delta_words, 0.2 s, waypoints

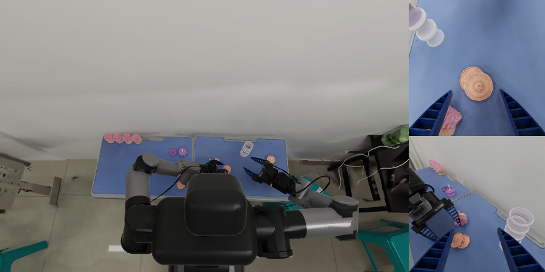R 236 1165 283, -72 37 58, 64 3 77, 66. L 96 1319 277, 65 74 18, 3 22 -98, 71. Camera 1364, -1 93 36, 100 1 0

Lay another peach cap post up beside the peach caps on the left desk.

R right 0 tipaway 0 open 1 L right 12 down 18 away 1 ccw 1 tipright 1 open 1
